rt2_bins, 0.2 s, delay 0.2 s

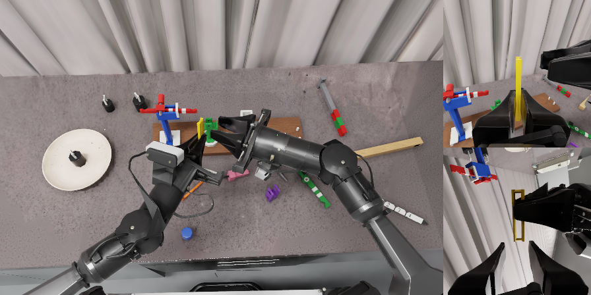R 311 4 318, 42 90 -10, -88 43 22, 29. L 312 46 271, 89 -42 -20, -41 -91 8, 5. Camera 2 9 852, 45 -1 -89, -3 -100 0

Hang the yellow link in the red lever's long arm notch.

0 127 126 129 128 128 128 179 128 128 128 128 128 128 255
